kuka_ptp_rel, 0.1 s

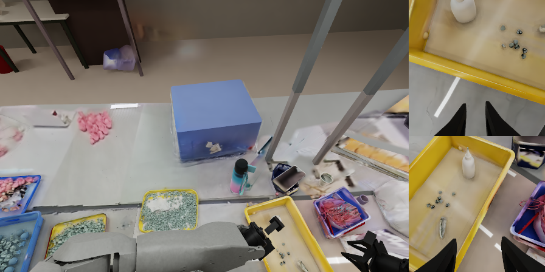R joints 45 -46 -11 101 -17 -7 36, 306 -424 201, 51 47 -72, 68 -73 0, 45. L joints 35 24 -91 -95 67 46 -33, 347 -133 160, 21 -32 -92, -84 -54 0, 20. Torso joints -30. Base. Camera 160 62 995, 64 1 -76, -1 -100 -2

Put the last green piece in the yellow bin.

END
